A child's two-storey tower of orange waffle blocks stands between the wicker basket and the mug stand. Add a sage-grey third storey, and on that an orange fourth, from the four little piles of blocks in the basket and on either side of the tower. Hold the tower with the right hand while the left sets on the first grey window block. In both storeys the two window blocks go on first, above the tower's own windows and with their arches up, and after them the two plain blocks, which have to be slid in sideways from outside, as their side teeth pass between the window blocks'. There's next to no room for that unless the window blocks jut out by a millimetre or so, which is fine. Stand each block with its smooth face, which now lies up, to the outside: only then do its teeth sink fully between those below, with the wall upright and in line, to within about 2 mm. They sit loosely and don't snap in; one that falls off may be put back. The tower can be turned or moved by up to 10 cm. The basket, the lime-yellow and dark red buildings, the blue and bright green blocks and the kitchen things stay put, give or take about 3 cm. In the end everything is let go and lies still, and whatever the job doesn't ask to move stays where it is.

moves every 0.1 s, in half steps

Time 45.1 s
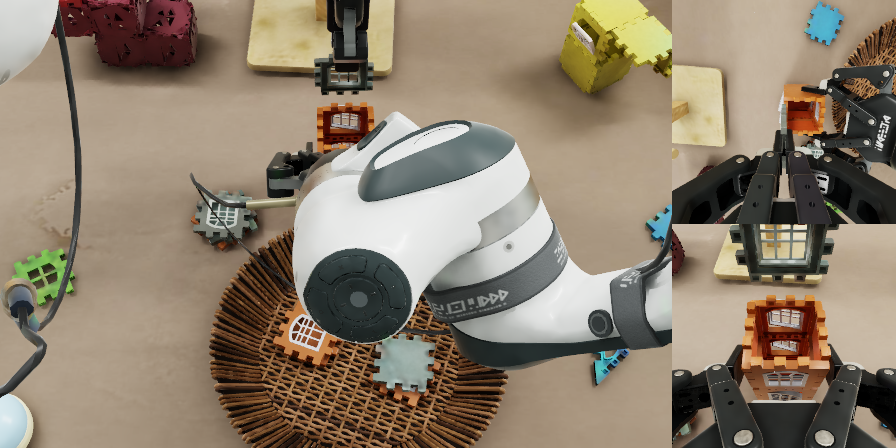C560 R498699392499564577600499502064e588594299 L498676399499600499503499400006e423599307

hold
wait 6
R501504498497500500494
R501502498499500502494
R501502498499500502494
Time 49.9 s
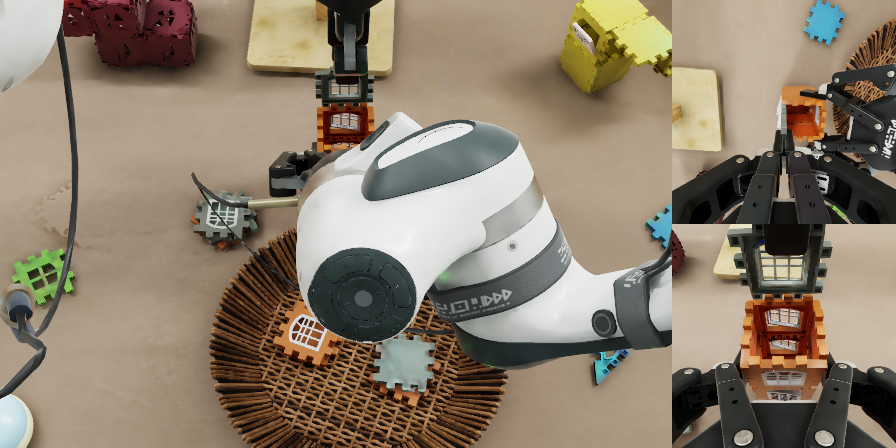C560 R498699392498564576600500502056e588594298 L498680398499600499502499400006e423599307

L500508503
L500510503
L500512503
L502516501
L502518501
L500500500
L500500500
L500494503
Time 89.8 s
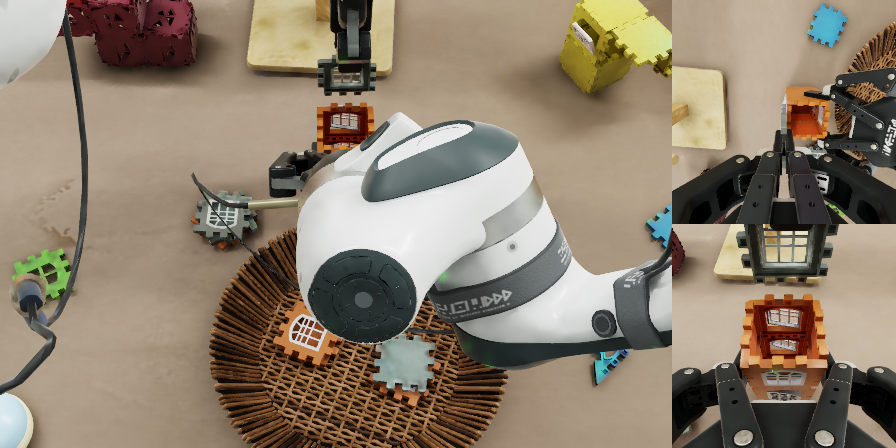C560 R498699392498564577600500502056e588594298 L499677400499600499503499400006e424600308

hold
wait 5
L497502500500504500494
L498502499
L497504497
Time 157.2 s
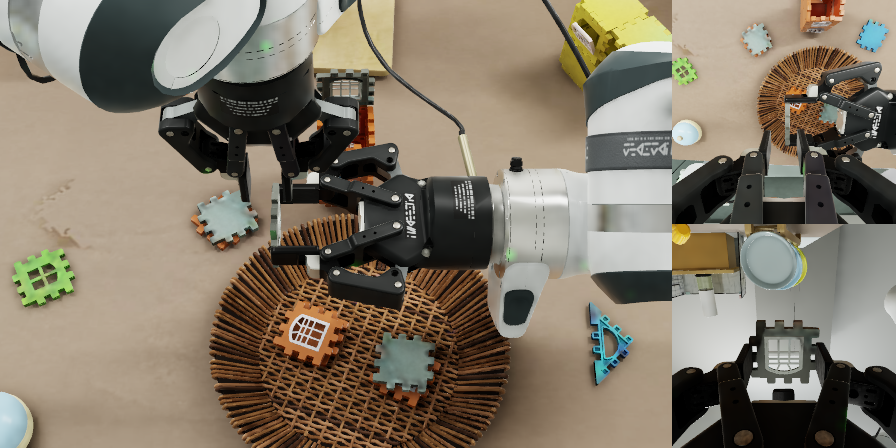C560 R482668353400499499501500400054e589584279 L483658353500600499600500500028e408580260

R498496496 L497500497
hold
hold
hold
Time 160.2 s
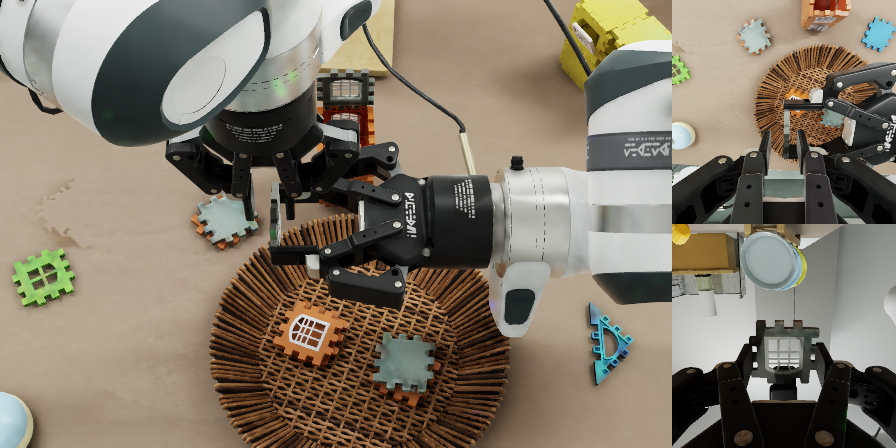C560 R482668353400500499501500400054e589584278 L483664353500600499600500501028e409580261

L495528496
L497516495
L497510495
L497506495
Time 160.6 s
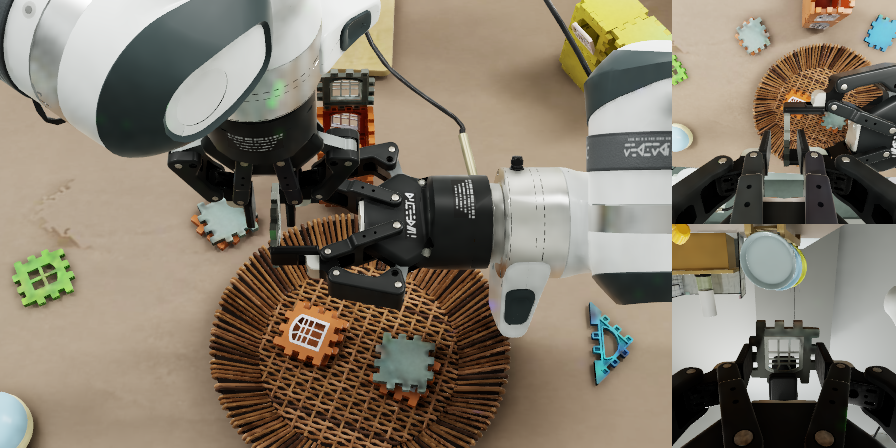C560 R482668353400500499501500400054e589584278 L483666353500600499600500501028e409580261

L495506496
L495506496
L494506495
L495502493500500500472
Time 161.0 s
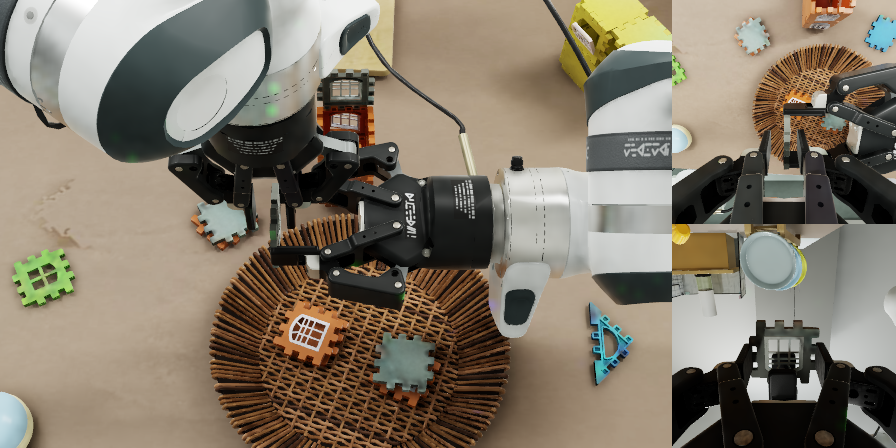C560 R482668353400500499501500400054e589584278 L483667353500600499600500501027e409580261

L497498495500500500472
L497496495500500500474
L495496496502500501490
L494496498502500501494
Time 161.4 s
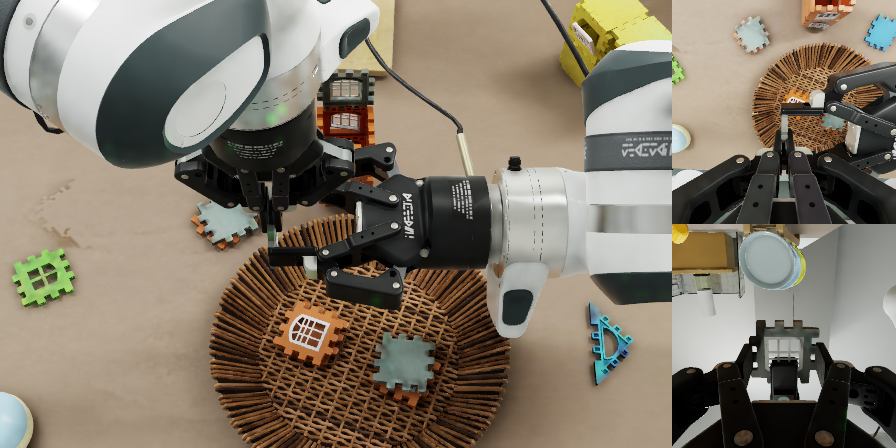C560 R482668353400500498502500400054e589584278 L483667352500600500600500501006e409580260

L494496498502500501494
R503502503 L496498499500500500494
R503504503 L496498499
R505504504 L497498500
R505504504
R505504504
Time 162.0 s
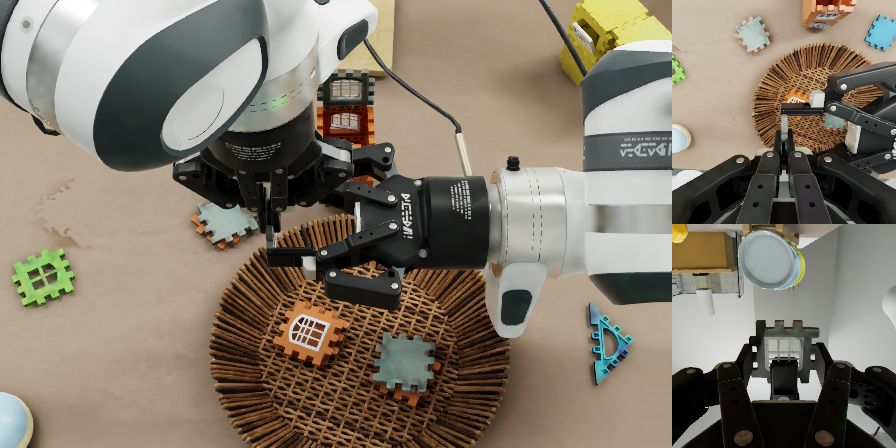C560 R482668353400500498502500400054e589584278 L483667352500600500600500501006e408580260

R505504504500502500518
R505504504500502500518
R505504504500502500518
R503504503500502500514
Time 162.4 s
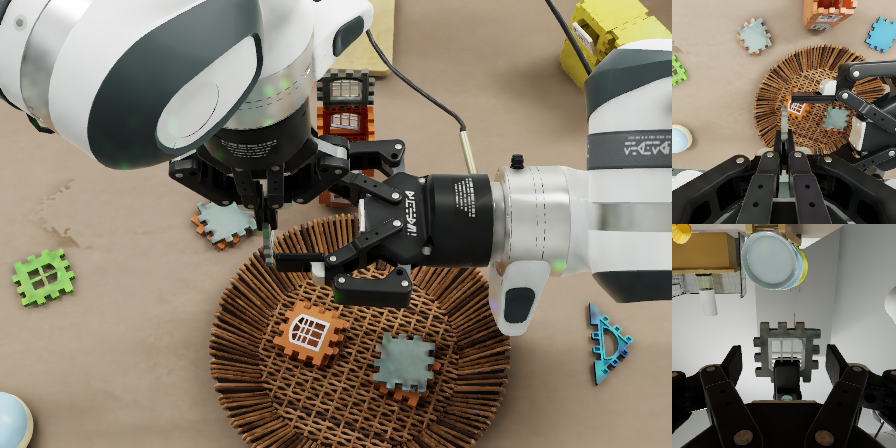C560 R483668354400500499501500400071e589584278 L482667352500600501600500501006e408580259

R498502496
R495500493 L505504497
R494498492 L505506497
R495498493 L504504498
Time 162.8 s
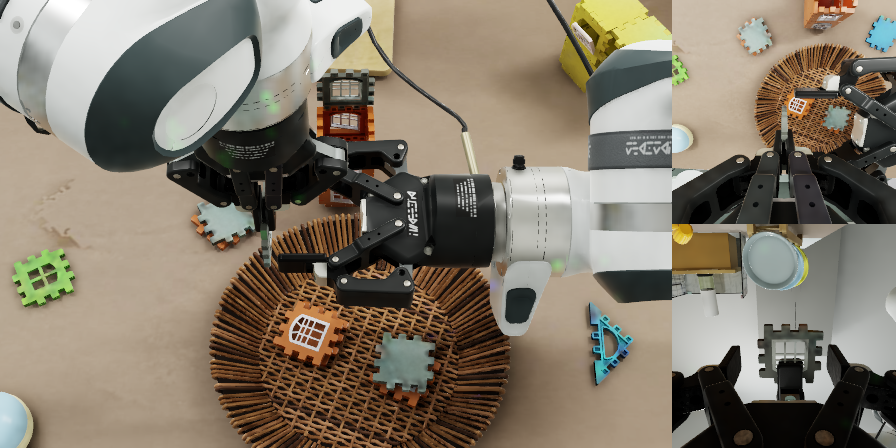C560 R483668354400500499501500400072e589584279 L482667352500600501600500501006e408579259

R495498493 L504504501
R497498495 L504502501
L504502501
L504502501
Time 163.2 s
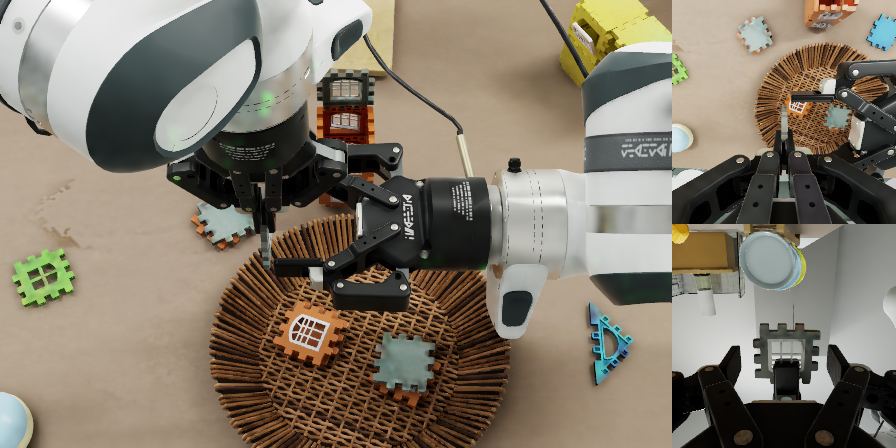C560 R482668353400500498502500400072e589584279 L482667352500600500600500501006e408580259

R510498501 L506500502
R519498503 L506500502
R543498502 L506498502
R564496501 L506496502
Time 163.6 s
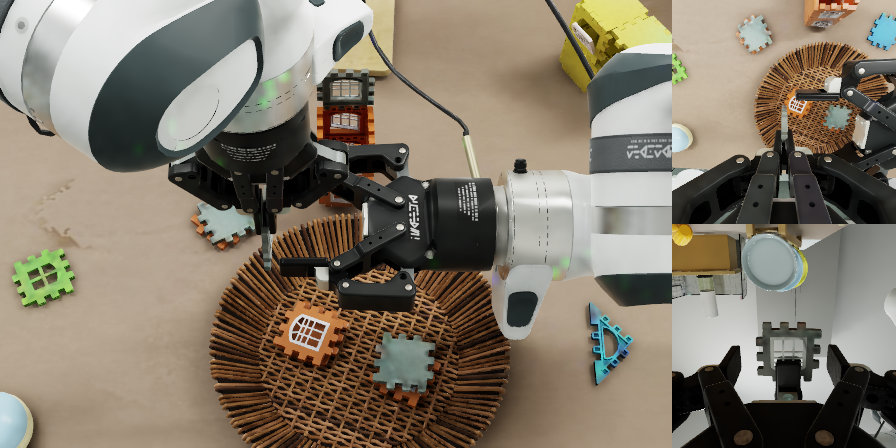C560 R484669354400500500500500400072e589584278 L483667352500600500600500501006e408580260

R582494498 L503496503
R592490493
R577490492
R560488487
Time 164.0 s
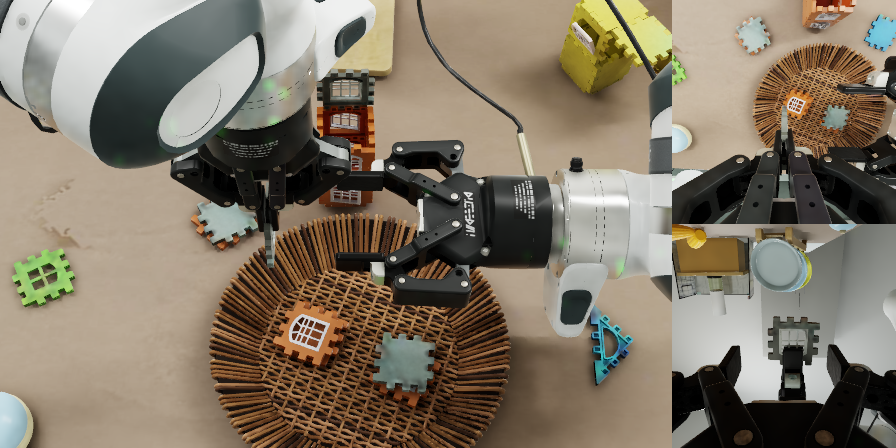C560 R495670355400501502498501400072e590583276 L483667352500600500600500501006e408580260

R534488484499494502500
R518486484499494502500
R510486485499494502500
R509486486497494503500
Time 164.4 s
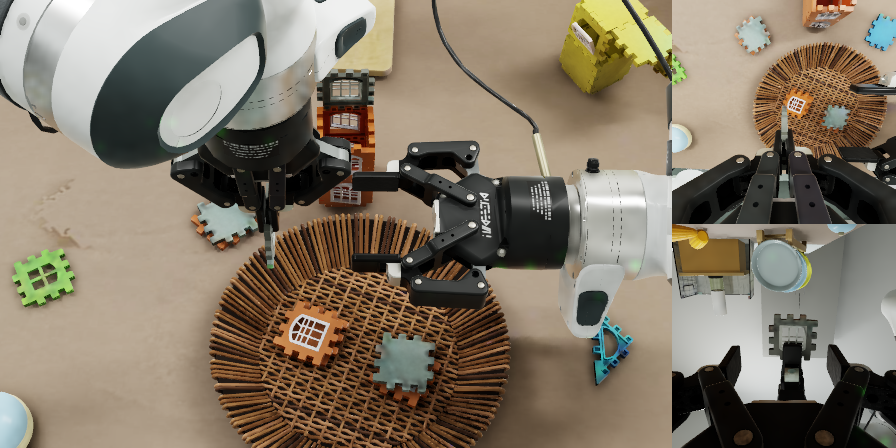C560 R497670355400501502498502400072e590583274 L483667352500600500600500501006e408580260

R509486486496494502500
R509488486496494502500
R509490489496494502500
R507492495
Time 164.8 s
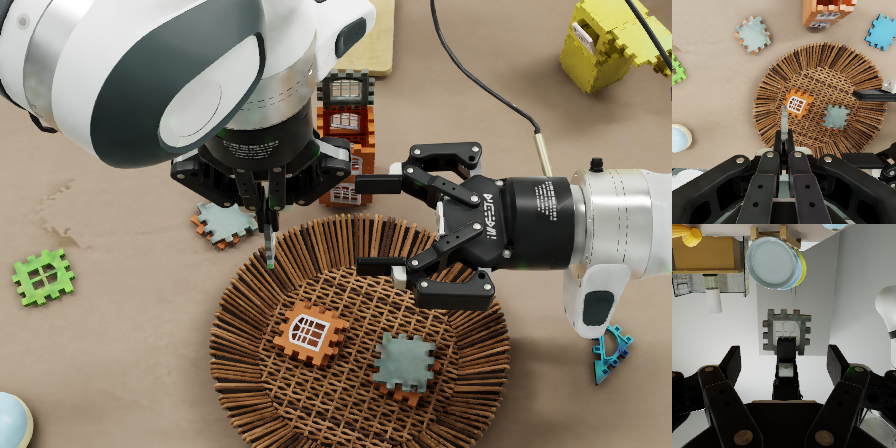C560 R498669353400500499501501400072e590583274 L483667352500600500600500501006e408580260

R504496498
hold
hold
hold
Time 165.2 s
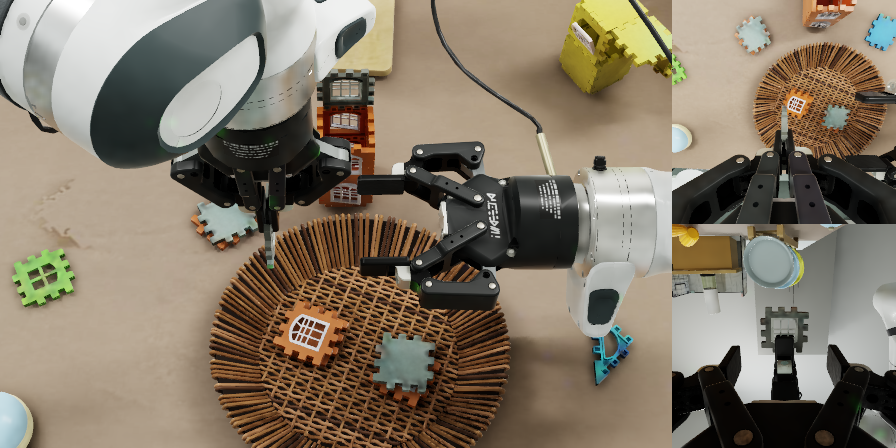C560 R499668353400500498502500400072e590582273 L483667352500600500600500501006e408580260

hold
L502500507502510501494
L507500514502518501494
L514500533502548501494
L520502554502572501494
L527504577502600501494
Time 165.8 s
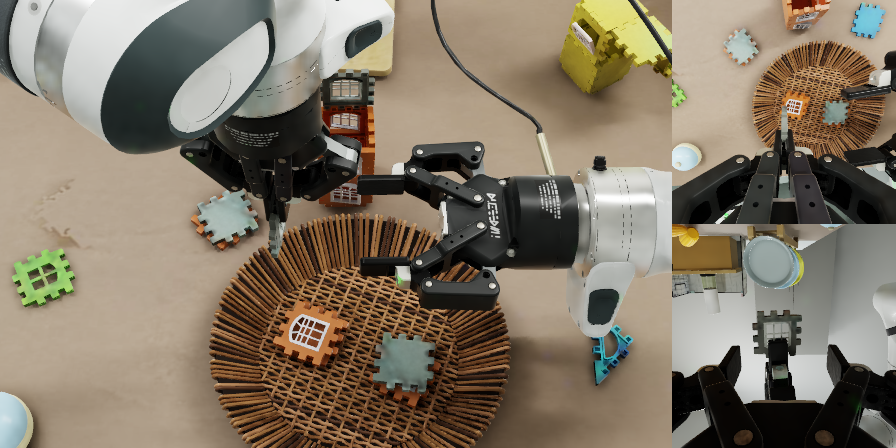C560 R499668353400500498502500400072e590582273 L485666355501600500598499478006e409580264

L533504592503616503494
L536506603502628504494
L539506606502632504494
L541510607502632504494
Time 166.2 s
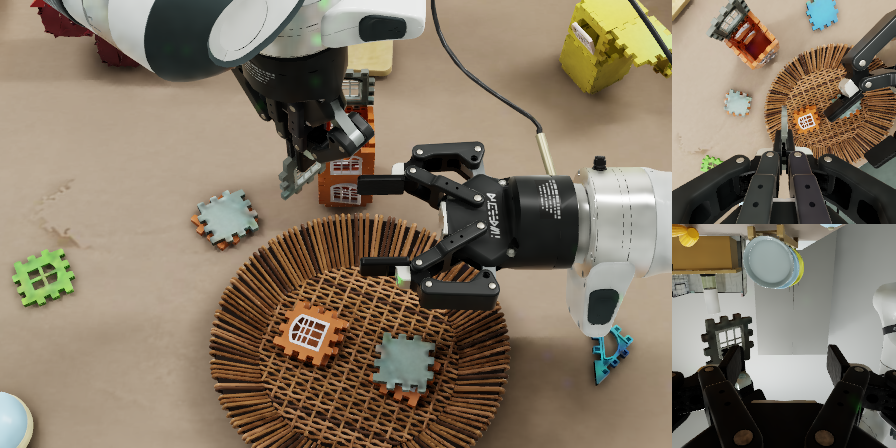C560 R499668353400500498502500400072e590582273 L490666368502600501567500425006e413582276

L542514606502632504494
L537526596502614504494
L535536586502598504494
L529548571501568506494
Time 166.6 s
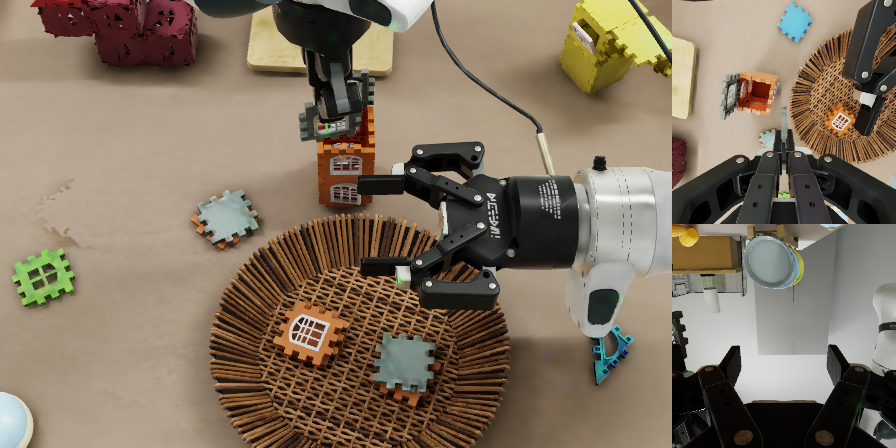C560 R499668353400500498502500400072e590582273 L495670381502600501518501402006e417587289

L525554557501546506494
L519550539502526504494
L514544527502516504494
L512532517503510503494
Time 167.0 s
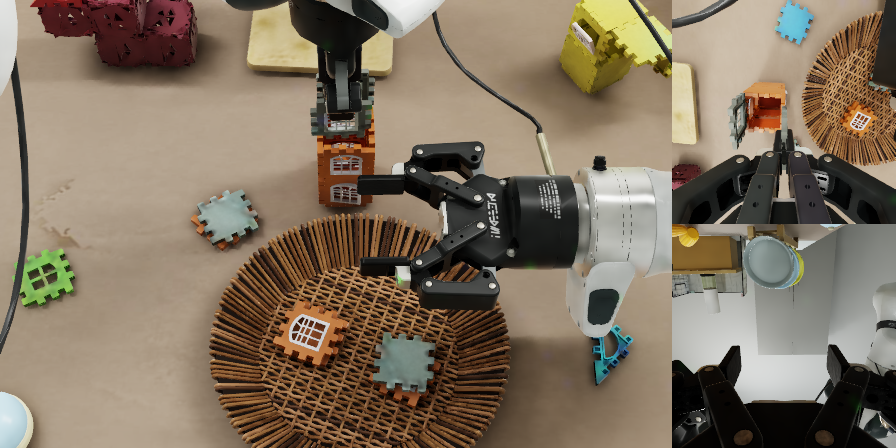C560 R499668353400500498502500400072e590583273 L497677386501600499506498400006e419591296

L510522513506508502494
L508514512507508501494
L507510511509506502494
L505508509507506501494
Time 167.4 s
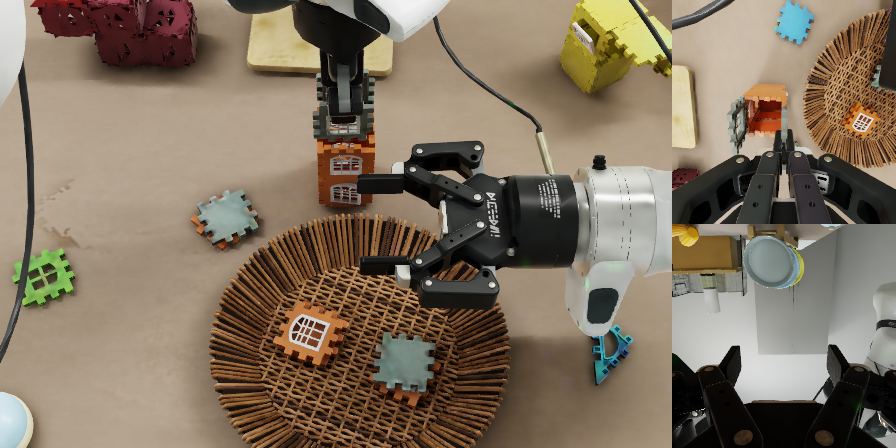C560 R499668353400500498502500400072e590583274 L497678386501600498505498400006e419592297

L505508509507506501494
L505508509507506501494
L505508509506506502494
L503508505506504502494
L503508503
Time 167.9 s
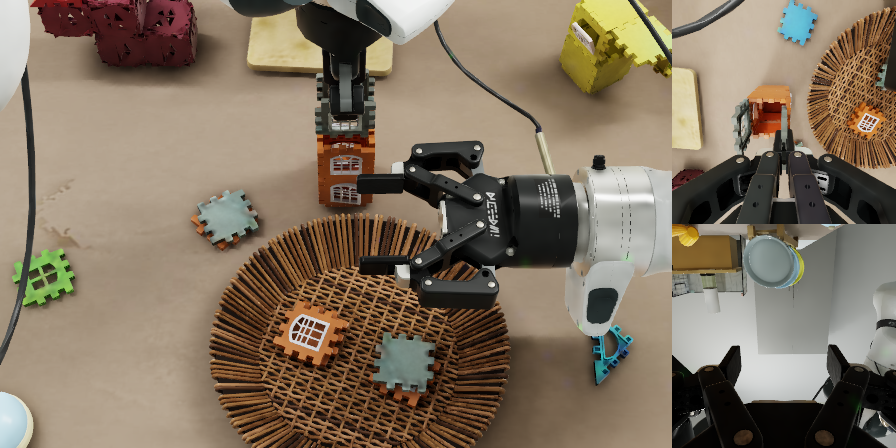C560 R499668353400500498502500400072e590583274 L498679387501600500503500400006e420592298

L502506501
hold
L496500499
L496498499
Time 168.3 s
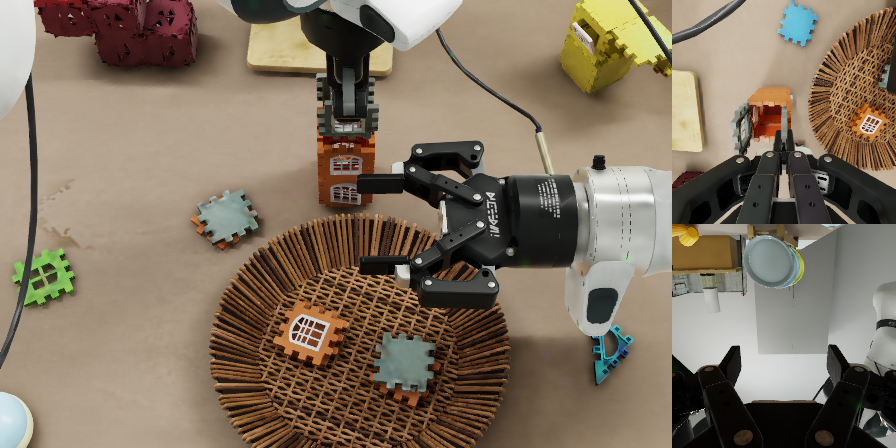C560 R499668353400500498502500400072e590583274 L498679387501600501502501400006e420592298

L496498499
L496498499
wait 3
L500498497
L500498497
hold
hold
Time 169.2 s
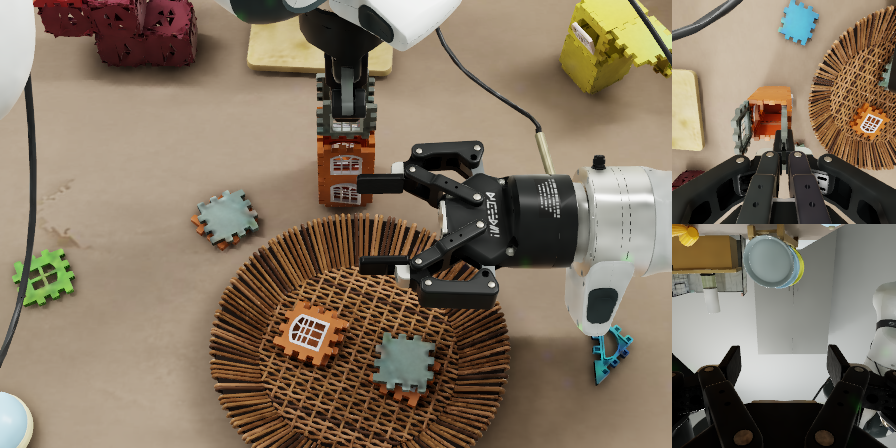C560 R499668353400500498502500400072e590583274 L498679387500600501502501400006e420592297

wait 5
L501502498
hold
L500502497
L501504496
L501504496
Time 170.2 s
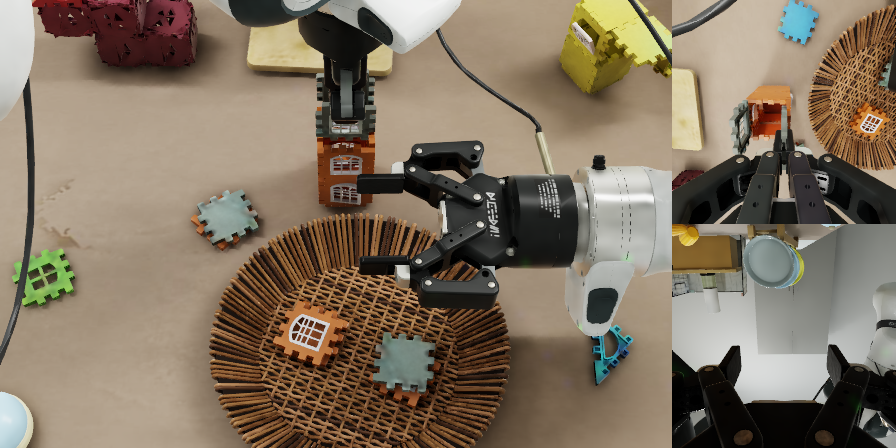C560 R499668353400500498502500400072e590583274 L498680387500600502502502400006e420592297

L501502496
L501502496
L501502496
L499502494
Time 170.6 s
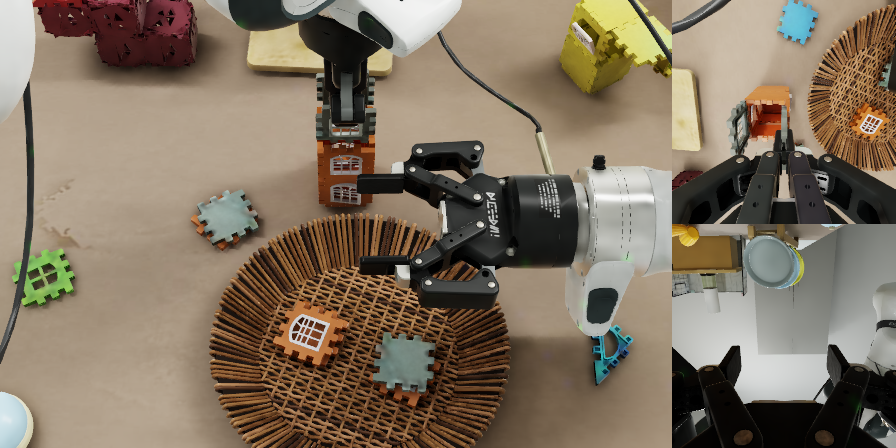C560 R499668353400500498502500400072e590583274 L498680387500600502502502400006e420592297

L499502494
L499502494
L501502496
hold
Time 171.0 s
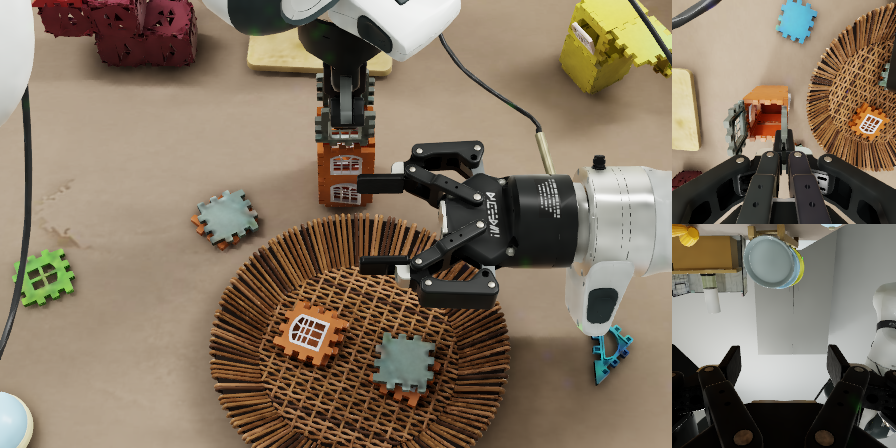C560 R499668353400500498502500400072e590583274 L498681386500600502502502400006e420591297

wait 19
L500502500
hold
L500504500
hold
L500504500
hold
hold
hold
hold
L500502500
hold
L500504500
L500504500
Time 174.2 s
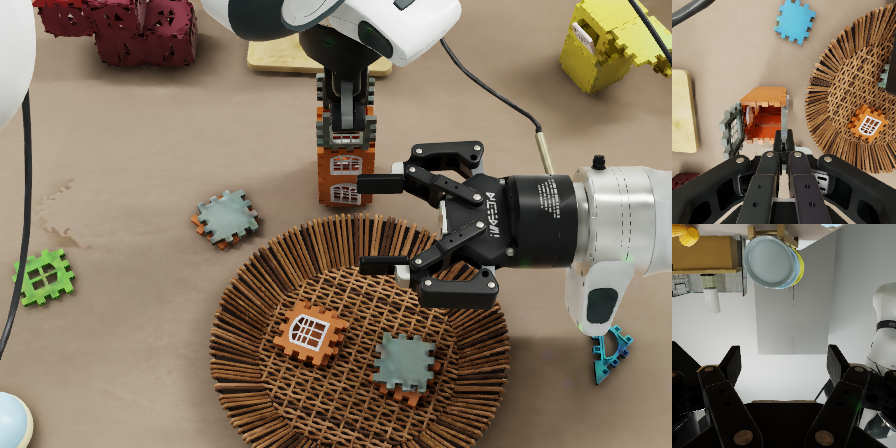C560 R499668353400500498502500400072e590583274 L498682385500600501502501400006e420591296

L500504500
L500504500
hold
hold
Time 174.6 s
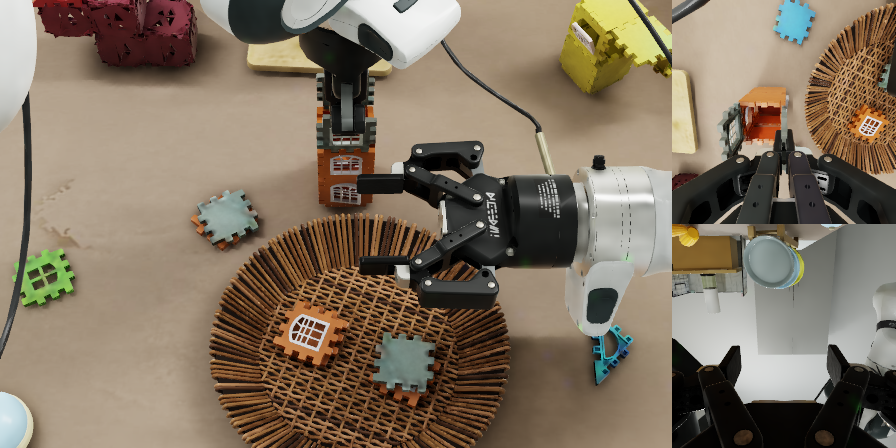C560 R499668353400500498502500400072e590583274 L498682385500600501502501400006e420591297

hold
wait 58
L500500500500500500522
L500500500500500500522
L500500500500500500522
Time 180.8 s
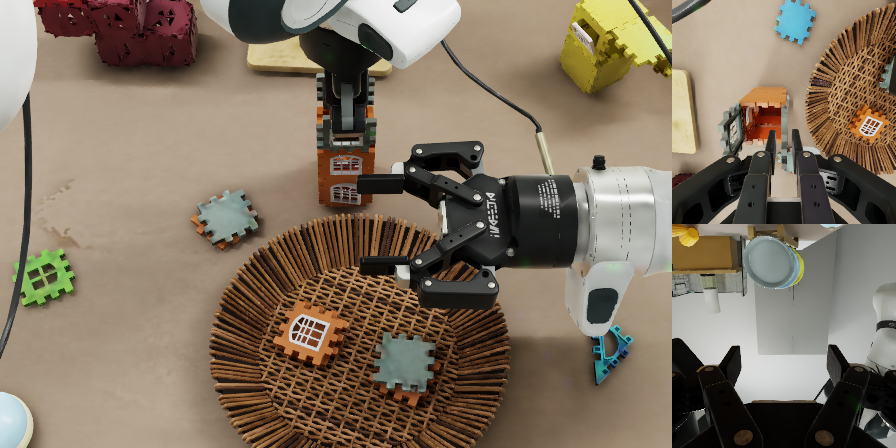C560 R499668353400500498502500400072e590583274 L498682385500600501502501400023e420591297

L500500500500500500510
hold
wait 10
R501504498508500491500 L500492500
R504508495516500484500 L500482500
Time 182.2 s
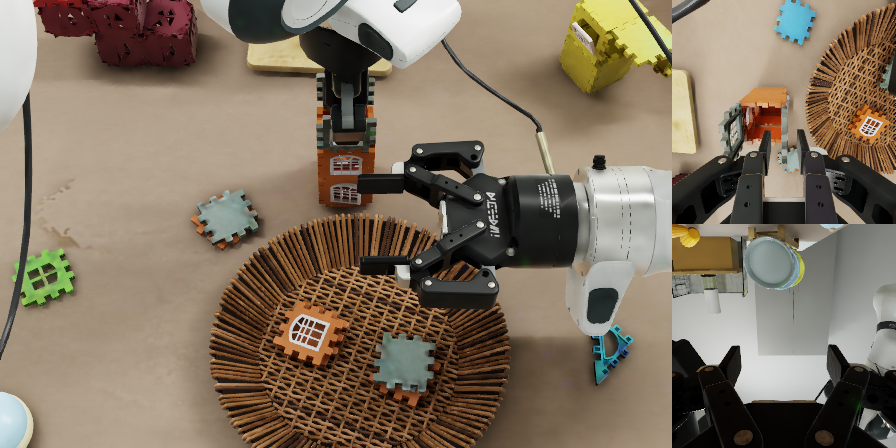C560 R499669354400501499501501400072e589582272 L498682386501600502502502400028e420591297

R509520486538496461500 L498458499
R514530477558490439500 L497436497
R520542467578478416500 L490402494497498503500
R525544461592466399500 L483374489496496502500
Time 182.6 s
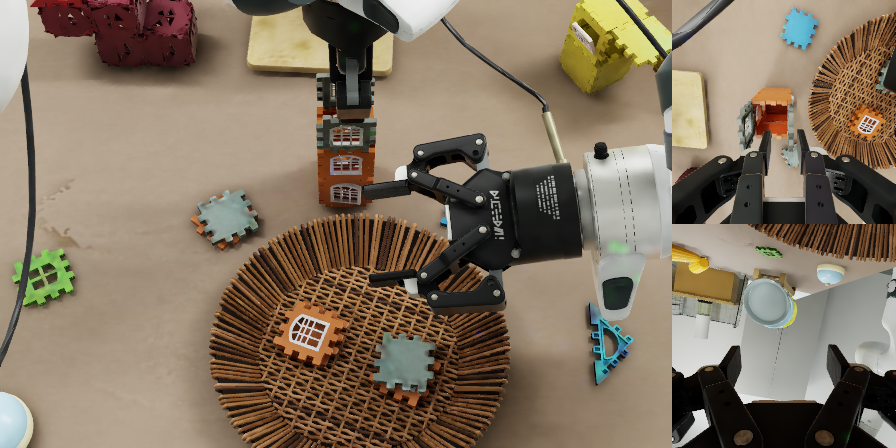C560 R501675352406535497514529405072e582581259 L499672388501600503503503400028e419591295

R527544458595450392500 L455354486495476503500
R529542459594440391500 L430346481493456502500
R529540465585426391500 L389356477493422499500
R531542469576416394500 L354368475494398498500
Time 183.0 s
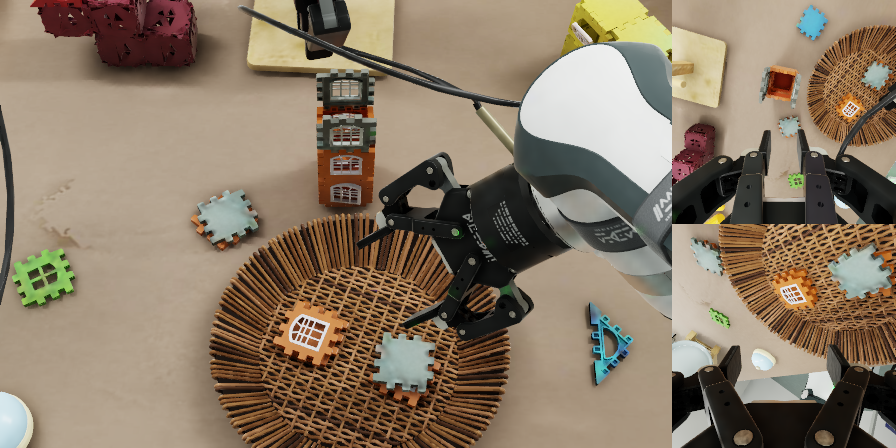C560 R506684345443582498564542436072e572583241 L486650388499600503534503406028e416587290

R530554473557408397500 L330402473494378498500
R528564479544406401500 L317428467494368498500
R523564488528416417500 L336464462494364495500
R515558497515428432500 L358488457494362495500
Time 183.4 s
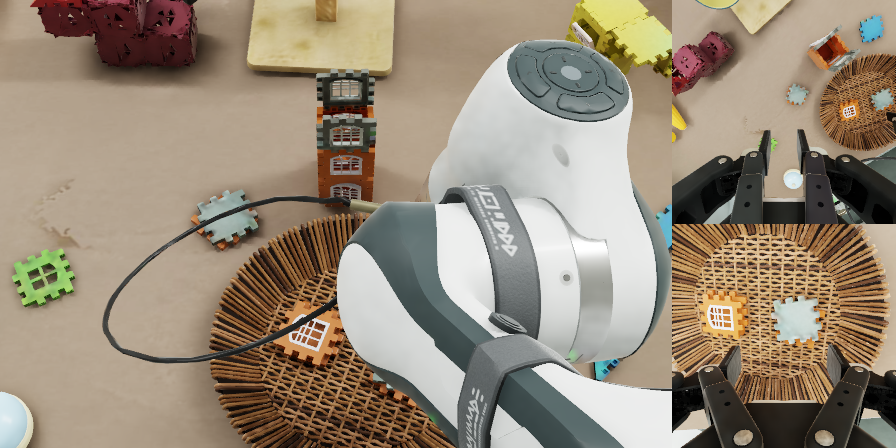C560 R511694340486599500595513473072e566586237 L463641389499600502581502441028e410583282

R505536507506450458500 L404502456495376496500
R494514510499468479500 L442506460495388496500
R486496514497482495500 L475506464498420496500
R483488514496488502500 L493504471498444496500
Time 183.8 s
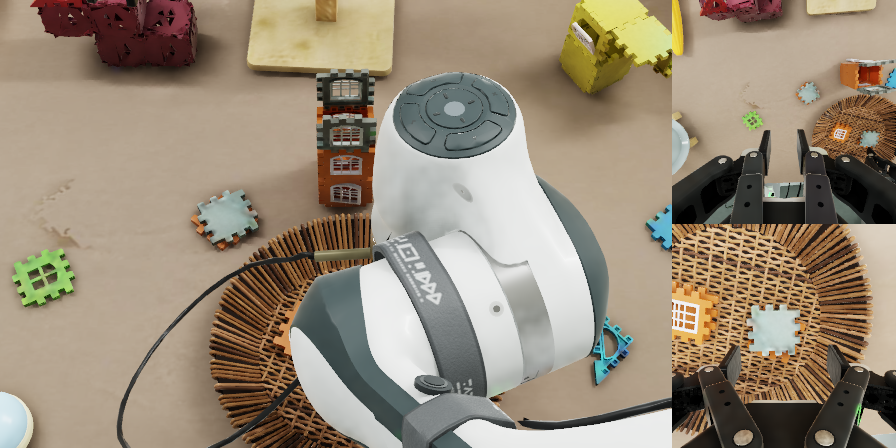C560 R514699339502600502599498486072e563587240 L454641387497600501600503490028e408582277

R481486510495490503500 L499502476499468494500
R481486507496490505500 L501500480499482494500
R481486507496492505500 L501500480499492494500
R482488506496492505500 L501498483499496494500
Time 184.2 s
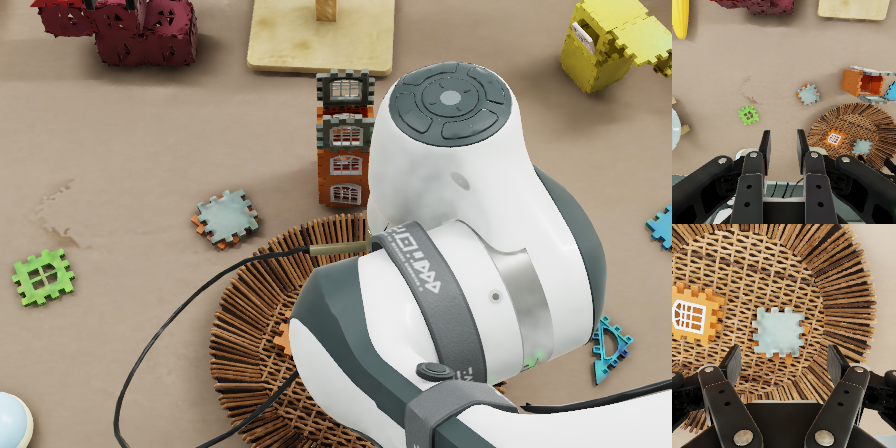C560 R512698341501600502599499488072e564586242 L453642386497600500600503500028e407581276

R489492504496494502500 L501498483499498494500
R494496501 L501498483499498494500
L500498484
R504500495 L499498489
